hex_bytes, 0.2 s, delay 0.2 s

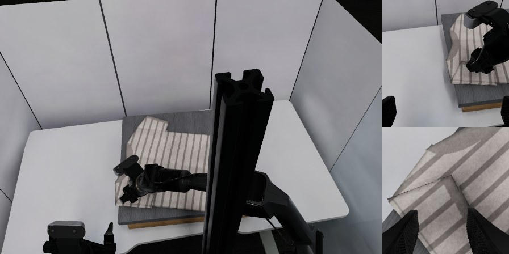R -179 895 519, -38 86 35, 71 3 70, 44. L -256 763 331, 1 46 89, 100 2 -2, 99. Camera 1049, 0 75 66, 100 0 0

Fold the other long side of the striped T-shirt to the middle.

79887B7D387E7E6665807800800800800800800000
